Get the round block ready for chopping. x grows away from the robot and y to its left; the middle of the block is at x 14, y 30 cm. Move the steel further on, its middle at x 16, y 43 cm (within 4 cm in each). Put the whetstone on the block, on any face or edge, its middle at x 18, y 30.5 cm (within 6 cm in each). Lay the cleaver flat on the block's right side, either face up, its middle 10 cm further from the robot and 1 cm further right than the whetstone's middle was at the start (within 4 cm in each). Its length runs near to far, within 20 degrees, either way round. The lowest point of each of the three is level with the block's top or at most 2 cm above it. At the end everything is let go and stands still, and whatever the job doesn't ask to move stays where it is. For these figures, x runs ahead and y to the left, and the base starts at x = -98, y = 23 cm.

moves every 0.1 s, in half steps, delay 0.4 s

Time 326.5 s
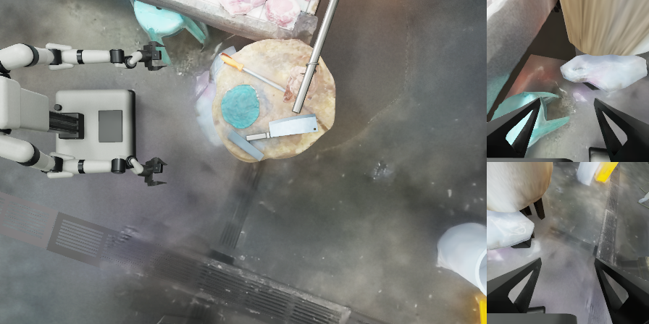C588 R385999239572567485501478403089e269956251 L384999384573567515501521402089e268956371

Re500496500 Le500498500
R502496498
R502496500
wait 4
R488488492502506500500 L496488478498504502500
R476480486506512502500 L490480456498510504500
R468472478508518502500 L487472434496514504491
R464474476508520504500 L481478430496514506491
R462474478508520504500e478516536 L479480428494516506495
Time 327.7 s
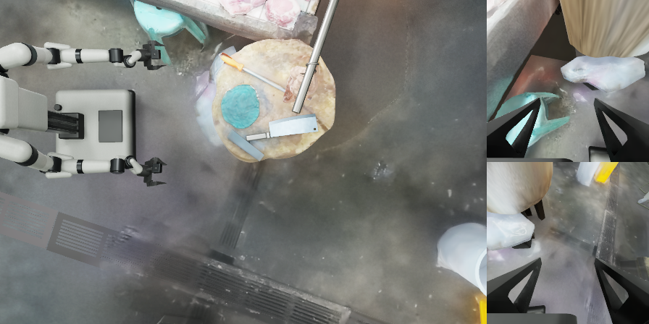C588 R385999239572568485501478402089e269953251 L384999384573567515501521402089e268953371

R474482486506514502500e486514538 L486486452496510504500
R474484492508514502493 L486484454496510504494e492504490
R466480488508516504493 L480482442496512508494e492504490
R462470476508520504500 L481474422494516506500
R474478482506514502500 L490480444496512504500
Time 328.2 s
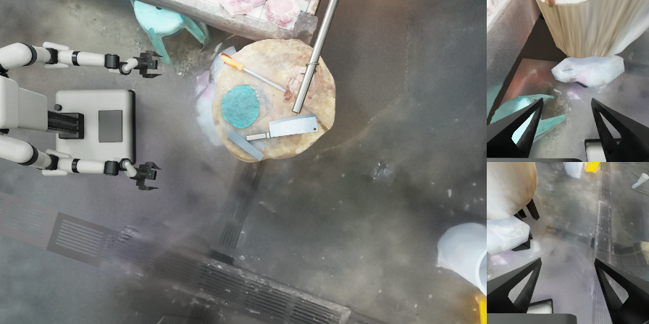C588 R378999233568570478486483402089e264956254 L382999369572569506490519402080e265953371

R474480486506514502500e498506538 L488480448496510504494
R466478482508518504500e498506546 L484476438496512506494
R464472482510520502500 L487466424494516504500
R476480490508514500500 L492476452496512502500
R472480486508514502494 L494472450496512502494
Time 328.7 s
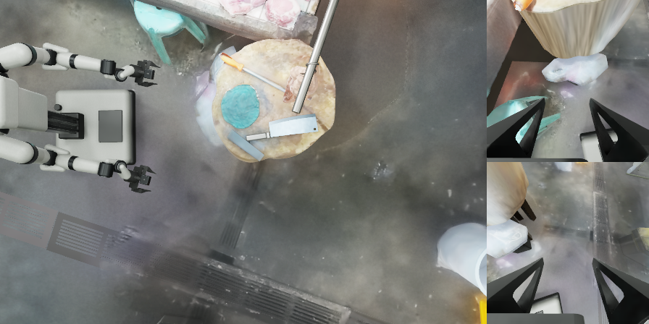C588 R371996229564573474475488404082e262958260 L378996356569573497479516403073e264954371

R464476480508518504494 L488470438496514504494
R462468474508522504500e512496538 L487464424494516504500
R476478486506514502500e512496534 L492470450496510502500
R478480490508512500500 L492470448496510502494
R472474486508516502500 L488468434494514504494
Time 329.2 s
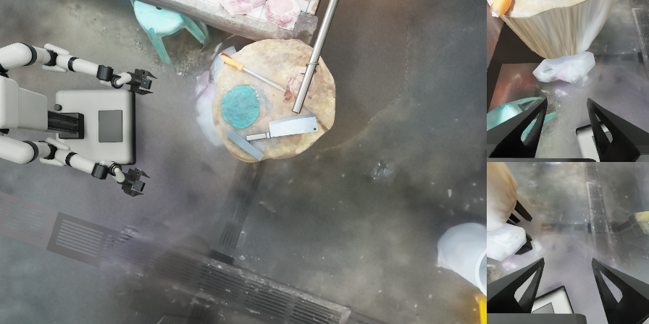C588 R364991225558576471462494408078e262959268 L374992343565575489469513406064e265954370

R464470476508520502500 L489462420492516504500
R478478486504514502500 L496468446494510502500
R484480488502510500500 L494468446496510502494
R484484490504508502500 L488468436496514504494
R482482486504510502500 L487460422494516504500
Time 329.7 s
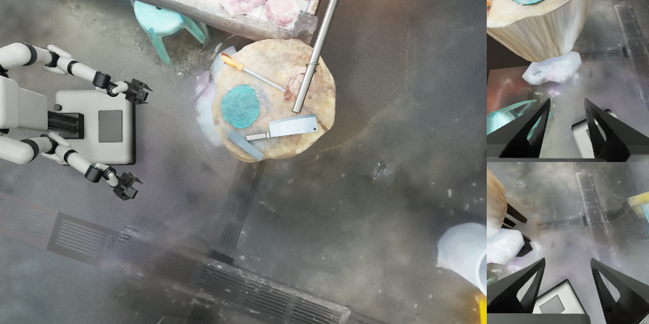C588 R356987220552579468449499414076e265958274 L370987329560577480458509409056e268953369

R490484490502508500500e514492514 L494466446494510502500
R496488496 L494474452494510502495
R500494502 L492484454496510504495
R502494502 L490484450496512504500
R502494502 L492488458496508504500
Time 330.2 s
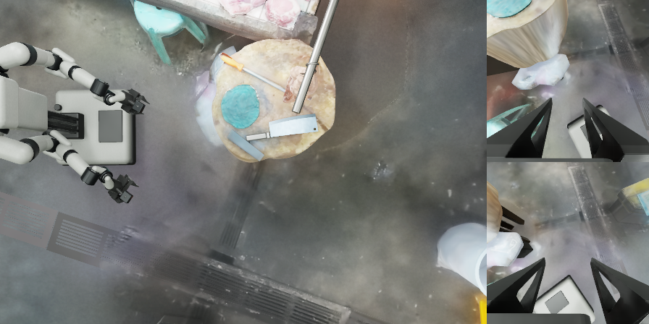C588 R351983217548581466442500419076e267957277 L367981315555579472449505414050e273951365

R502494502 L496492472498506502500
R502496502 L498502484
L500508492
L500512494
L498514492
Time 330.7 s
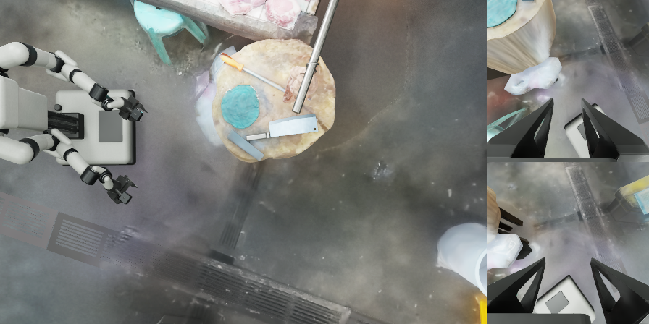C588 R351983217547581465440500420076e268957278 L366979306551579467443502418045e276950363

L498514492
L496516494
L496516494
L496510496
L496506496
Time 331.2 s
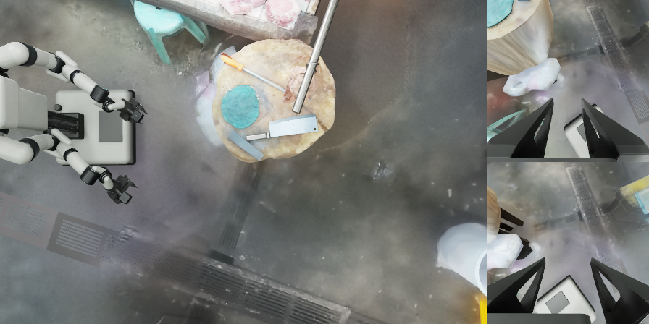C588 R351983217547581466441501420076e268957278 L366980304551579466443502418045e276950362

L496502498
L498502498
L498502496
L498500496
hold
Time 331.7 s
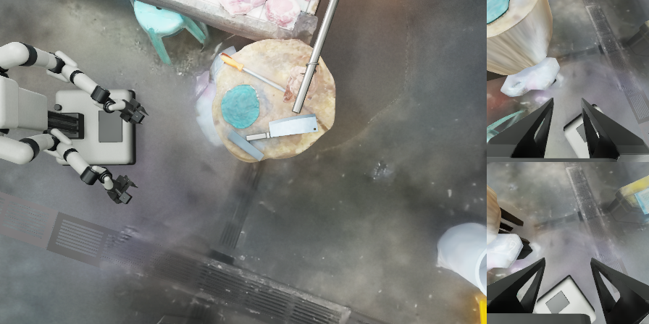C588 R351983217547581466441501420076e268957278 L366982304551579465442501418045e276950362

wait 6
B505501501
B510503502
B514504502
B518505502
B519505502
B519506502
B519506502
B519506503
B519506503
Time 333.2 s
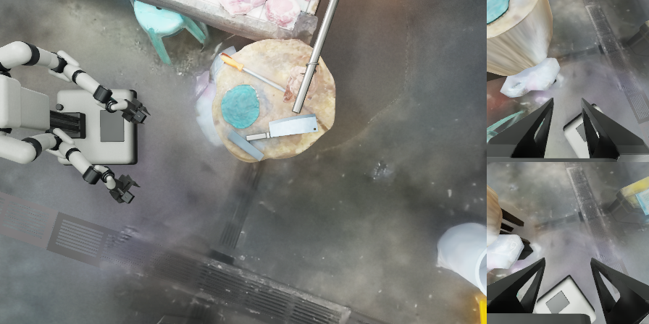C588 R354983218547581466441501420076e271957279 L369983304550579465442501418045e278951363

B519506503
B519506502
B519505502
B519505503
B519505503
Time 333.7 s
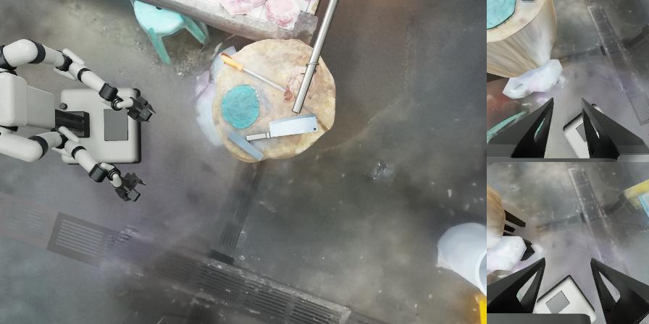C588 R361983220548581466441501419076e277957281 L375983307551579465443501418045e284951365

B519506502
B519506502
B519506502
B519506502
B520506503
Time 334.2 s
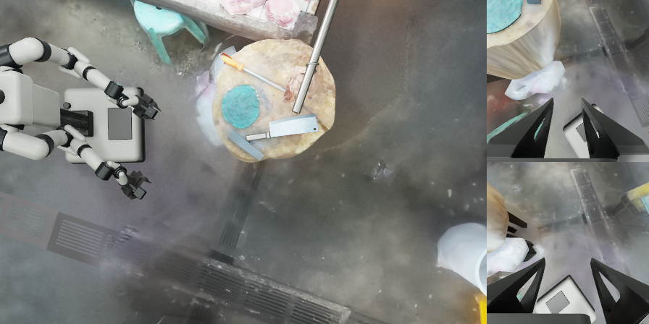C588 R368983222548581466442501419076e283957282 L381983309551579466443501418045e290951366

B520506503
B520506503
B519506502
B519506502
B519505502
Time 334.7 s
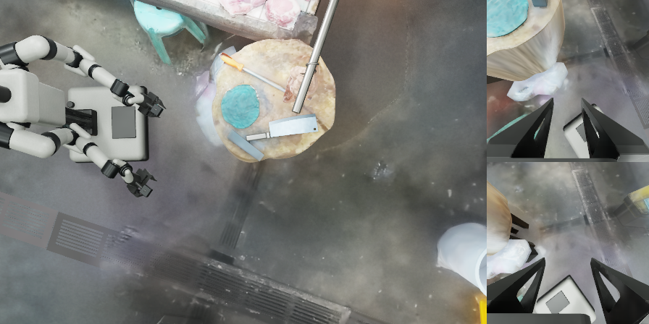C588 R374983225548581467442501418076e290957284 L387983311551579466444501417045e296951368

B519505503
B519505503
B519506502
B519506502
B519506502
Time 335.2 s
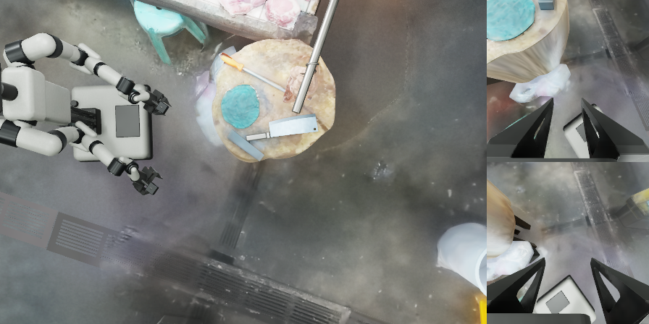C588 R381983227548581467443501418076e296957286 L393983314551579466444501417045e301951370

B519506503
B519506503
B519506503
B519506502
B519506502
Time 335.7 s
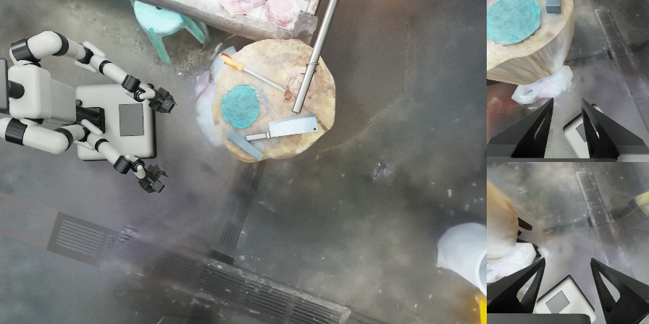C588 R387983230548581467443501418076e302957288 L399983316551579467445501417045e307951372

B519505502
B519505502
B520505503
B520506503
B520506503
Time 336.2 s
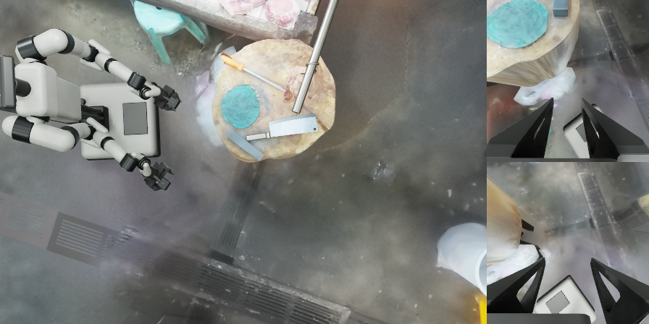C588 R394983232549581467444501417076e308957290 L405983319552579467445501416045e313951374

B519506502
B519506502
B519506502
B519506502
B519506503
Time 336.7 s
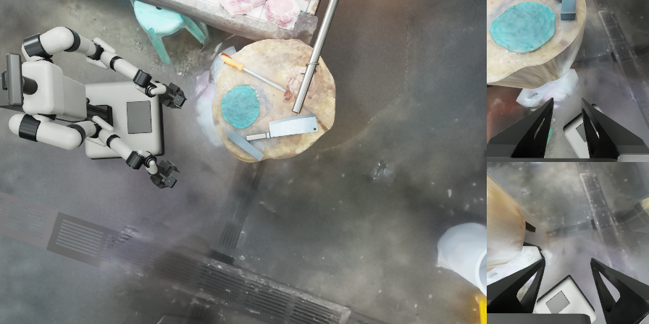C588 R401983235549581468444501417076e315957292 L411983322552579467446501416045e319951376

B519506503
B519505502
B519505502
B519505502
B519506502
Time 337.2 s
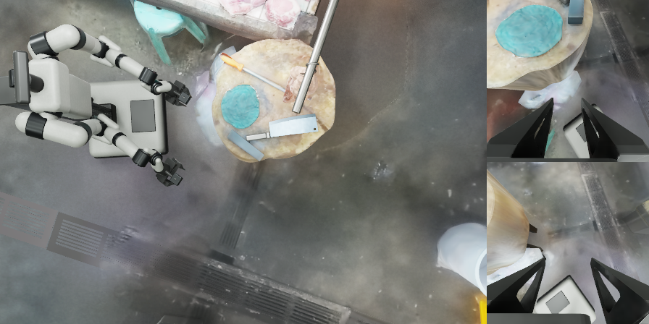C588 R407983237549581468445501417076e321957294 L417983324552579468446501416045e324951378

B519506503
B519506503
B519506503
B519506503
B519506502
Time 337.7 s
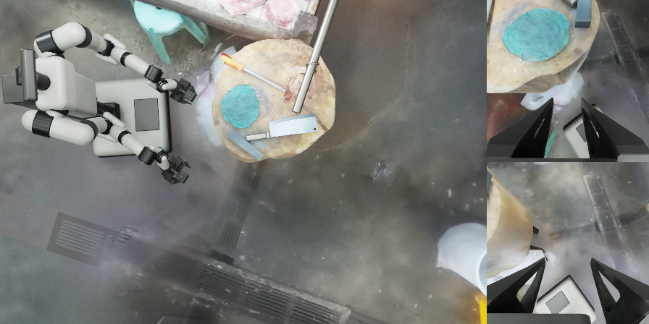C588 R414983240549581468445501416076e327957296 L423983327552579468447501415045e330951380

B520505502
B520505502
B520505502
B519506502
B519506503
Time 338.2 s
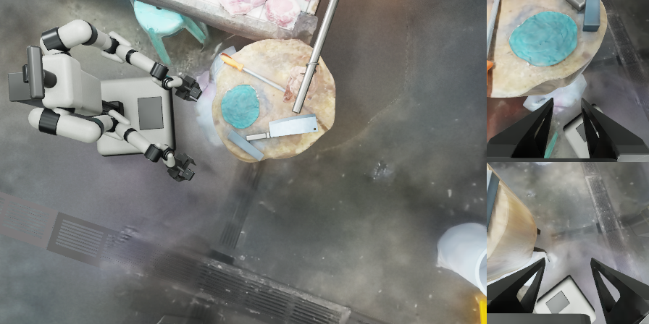C588 R420983243549581469446501416076e333957298 L429983330552579468447501415045e335951383

B519506503
B519506502
B519506502
B519506503
B519506503
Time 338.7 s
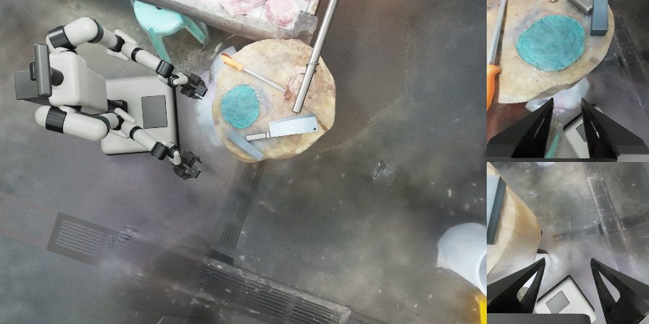C588 R427983245550581469446501416076e340957300 L435983332553579468448501415045e341951385

B519505502
B519505502
B520505502
B520506502
B520506503
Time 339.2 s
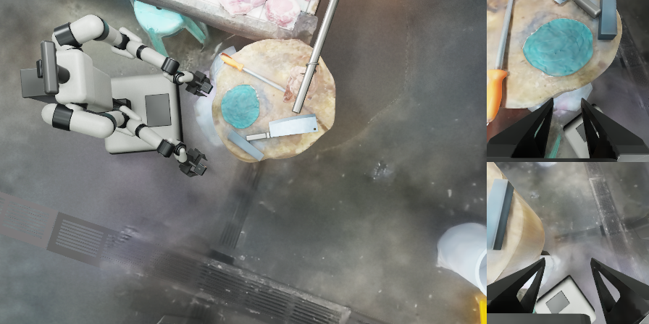C588 R433983248550581469447501415076e346957303 L441983335553579469448501414045e347951387

B519506503
B519506503
B519506502
B519506502
B519505502
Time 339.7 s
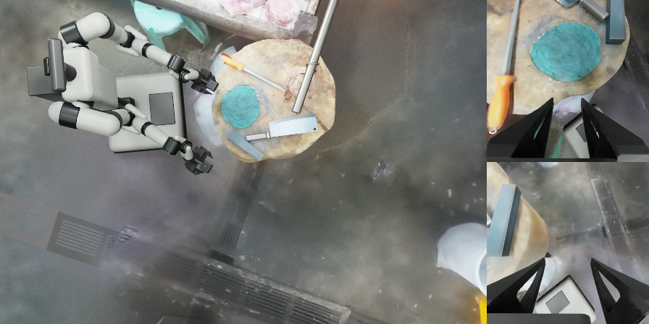C588 R440983251550581470447501415076e352957305 L447983338553579469449501414045e353951389

B519505503
B519505503
B519506502
B519506502
B519506502
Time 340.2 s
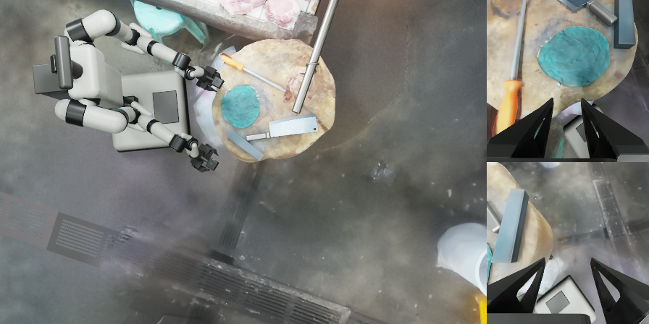C588 R446983253550581470448501415076e358957307 L453983341553579469449501414045e358951392

B520506503
B520506503
B520506502
B519505502
B519505502
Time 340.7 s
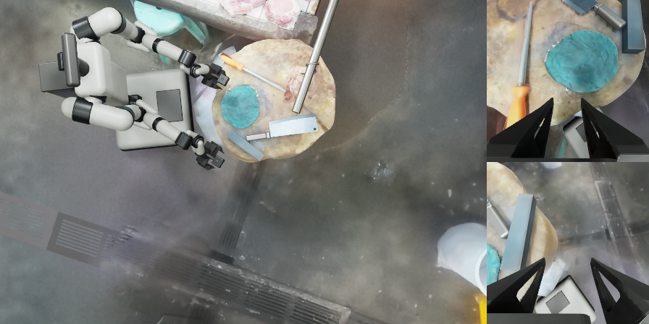C588 R453983256550581470448501414076e364957309 L459983344553579470450501413045e364951394

B519505502
B519506503
B519506503
B519506503
B519506503
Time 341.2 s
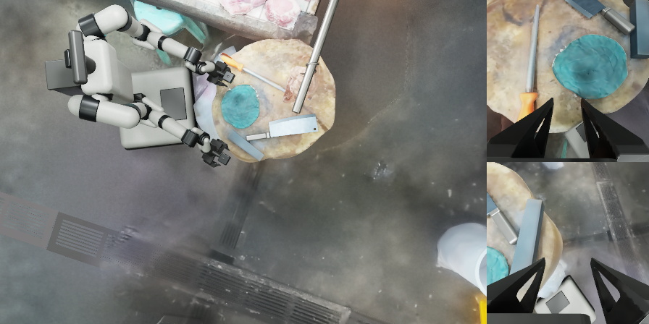C588 R459983259550581470449501414076e370957312 L465983346554579470450501413045e369951396

B519505502
B520505502
B520505502
B520506502
B519506502
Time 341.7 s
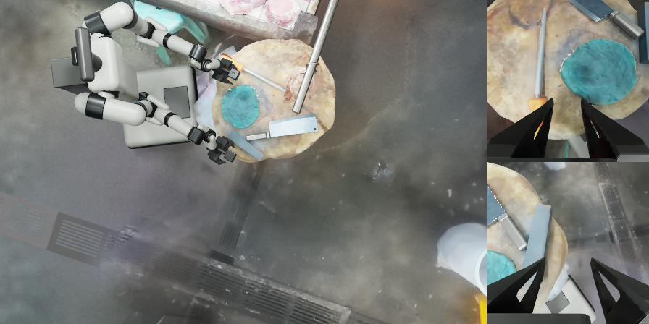C588 R465983262551581471449501414076e376957314 L471983350554579470451501413045e375951399

B519506503
B519506503
B519506502
B519506502
B519505502
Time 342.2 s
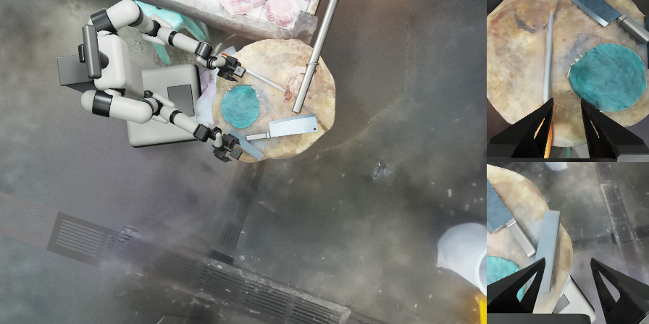C588 R472983265551581471450501414076e382957316 L477983352554579471451501413045e380951401

B519505503
B519505503
B515504502
B510503501
B505502500
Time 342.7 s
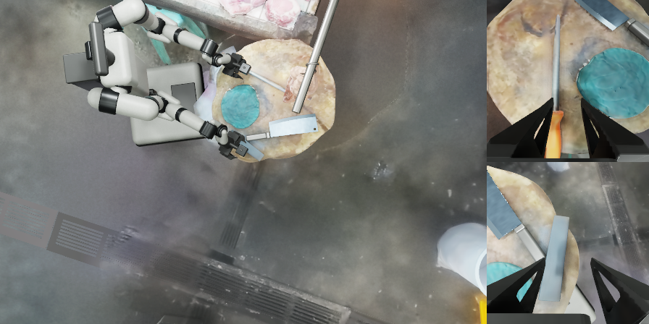C588 R478983268551581471450501413076e388957319 L482983355554579471452501412045e386951403

hold
hold
hold
R515502494496506498492 L514512502
R530506488493512493492 L530524504498498502500
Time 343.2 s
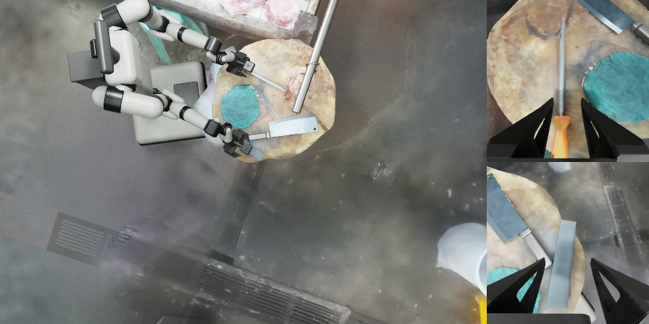C588 R482983270551581472451501413076e393957321 L486983357554579471452501412045e390950405

R540512485491520489491 L532536504
R537520481489524489500 L534528502
R526536489495514493500 L520534501
R515548496e517482528 L508538499
R503542494e511486524 L502526500
R501532504 L500514498
R505516507 L501508496
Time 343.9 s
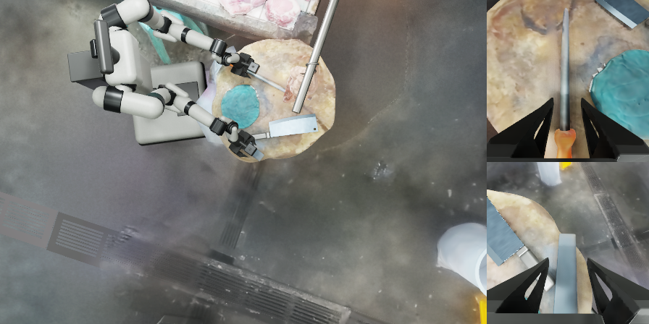C588 R490986267554575461441500419064e397954328 L491992358553580471453499412045e392950404

R502512502 L498510498
R502508502500500500460 L499506496498500500460
R500504500500500500460 L500502498498500500460
R500502500500500500460 L498500498500500500468
R500500500500500500460 L498500498500500500482
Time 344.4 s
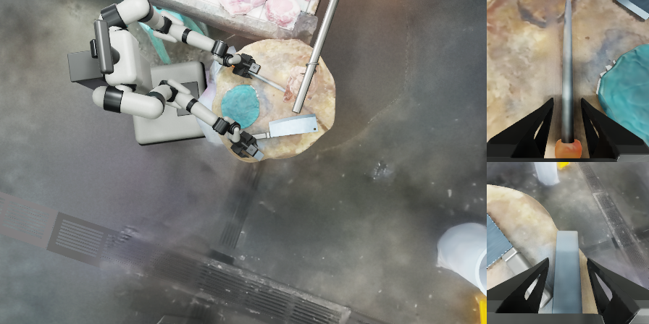C588 R491993266553574459439500420064e399952331 L492997358554579471453500412045e392950404

R500502500500500500460 L498500498500500500482
R500502500500500500460 L500500500500500500482
R500478500 L500482500
R500456500 L498462500
R498440500 L498448498
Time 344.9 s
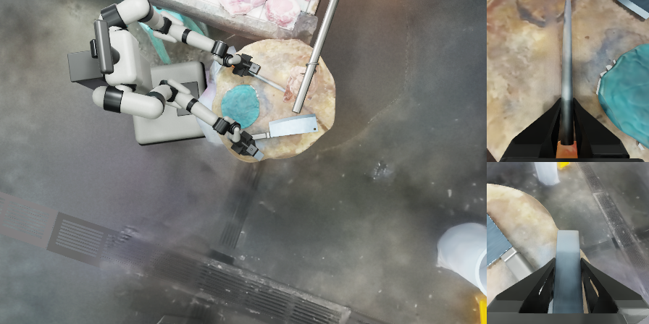C588 R491994266553574459439500420042e399952331 L492997358554579471453500412019e392950403

R506426497 L506440499
R513442496 L508456499
R512464498 L512468502
R506478497 L510480501
R504480497 L508482501
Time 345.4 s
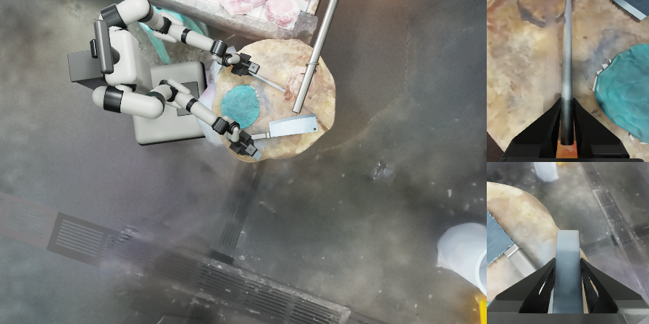C588 R489990267551577460439499421042e399952331 L490994358552580471453500412019e391950403

R506480497 L508482501
R507480495 L508480501
R504484497 L508482501
R504486497 L506488501
R502490498 L502494500
R502494500 L500496500
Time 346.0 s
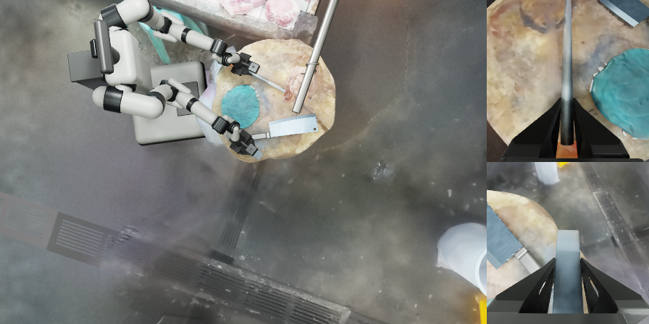C588 R490986267552576460439500421042e400951331 L491991358553580471452499412019e392950404

L500496500
hold
hold
hold
R514500520500492500490 L510498503500498500490
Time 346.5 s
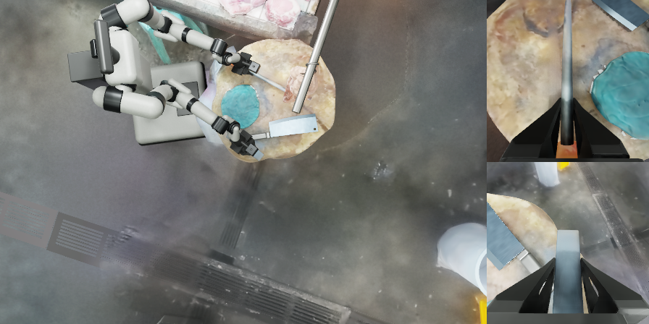C588 R491984266553575460439500421042e400951331 L492989358554579471453500412019e393949404

R525500538500486500490 L518500504500496500490
R537504557502478500490 L526500505500494500490
R537512561502476502490 L528500504500494500490
R536512563501476504490 L532498504500494500490
R521510537499486504490 L522496501
R523506537500484502490 L526494501500494498490
R532504547500480500490 L534498504500492498490
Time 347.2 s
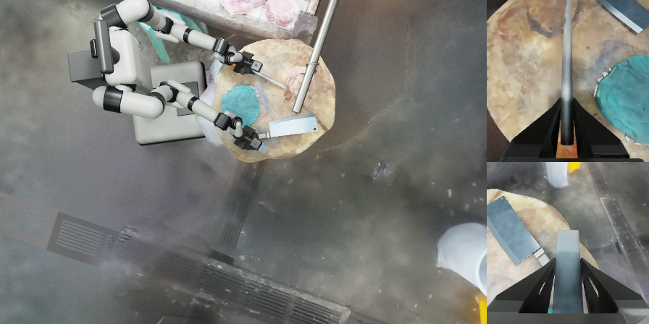C588 R497983274558574466448501414042e400952330 L494990359554580473455499411019e395949402

R544506568502474500490e511494493 L541498507500492498490
R531502544502484500490 L528496504
R529500538500484500490 L528496502501496496490
R536502549498480500490 L534498504500492498490
R546502566500474498490 L539500509500490498490
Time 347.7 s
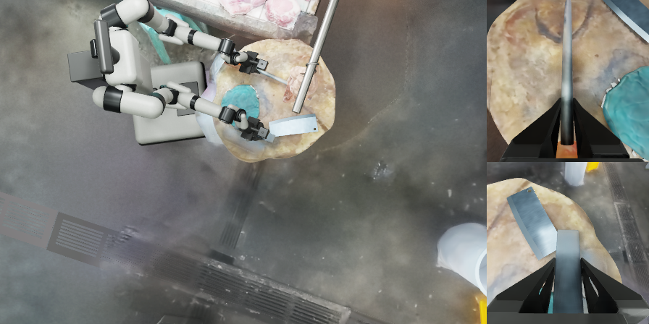C588 R504985287561575476464500407042e401952327 L500990360554580475460499408019e399947399

R531500544500484498490 L528496504
R530498536500484498490 L524494499500496498490
R536502551500480500490 L524500501502494500490
R546502568500474500490 L530502504502492498490
R532498546502484498490 L520498499
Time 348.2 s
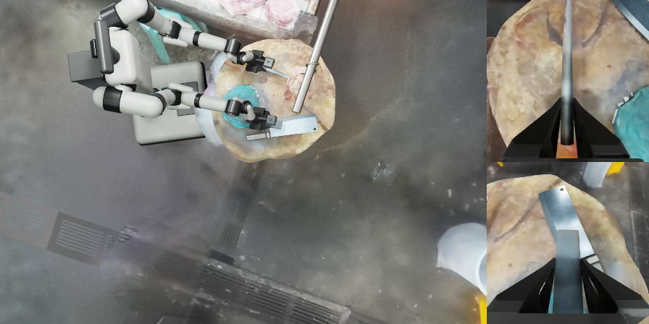C588 R512985300564575487480501402042e404951325 L507991362556580478466499406019e403944395

R533494541502484496490 L516498498
R538500551500480498490 L516502500
R544502568500474500490 L518504502500498498490
R532496548502482498490 L512502500
R535492543502482496490 L509506495
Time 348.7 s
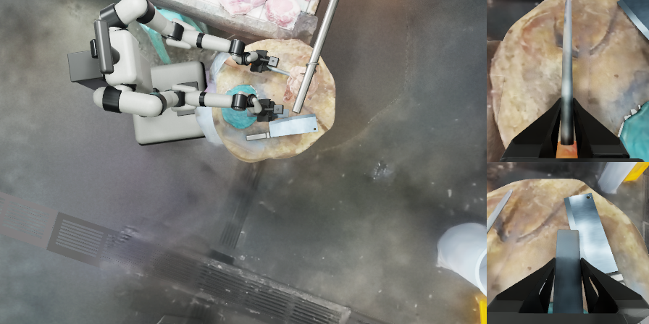C588 R520985311566575497495500400042e408948323 L512991363557580481470499405019e407942393

R536500549500480498490 L507510495
R535504559502476500490 L506512497
R523498539502486500490 L504508497
R523500525502492498490 L504506497
R519512523500494498490 L505504495
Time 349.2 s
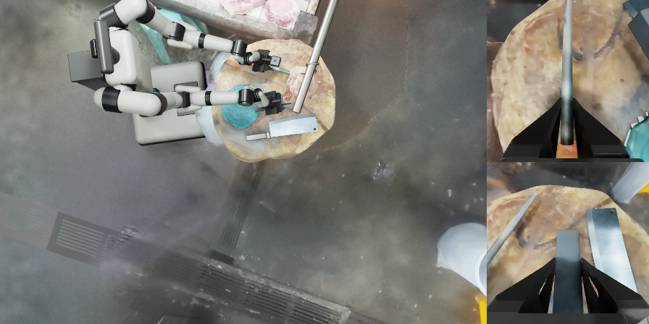C588 R528986322566575508512500401042e414944321 L515993364558579483472500404019e408941392

R513518522502494500490 L503506492
R506520513 L501506494
R507512509 L503502494
R505510511 L503502494
R503512510 L501502494
